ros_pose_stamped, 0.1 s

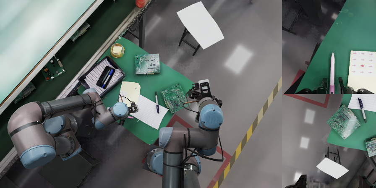R 379 -376 423, 49 -1 -87, 2 100 0, 88. L 187 -14 25, 0 0 -100, 98 19 0, 21. Camera 65 -165 1467, 20 7 -98, 34 -94 1
right_pose: {position: {x: 0.3787, y: -0.3762, z: 0.4226}, orientation: {x: 0.010, y: 0.967, z: 0.000, w: 0.255}}
right_gripper: {position: 0.0876}
left_pose: {position: {x: 0.1868, y: -0.0144, z: 0.0246}, orientation: {x: -0.638, y: -0.770, z: -0.001, w: 0.002}}
left_gripper: {position: 0.0208}

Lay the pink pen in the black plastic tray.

left_pose: {position: {x: 0.1855, y: -0.0138, z: 0.0136}, orientation: {x: -0.638, y: -0.770, z: 0.000, w: 0.002}}
left_gripper: {position: 0.0206}
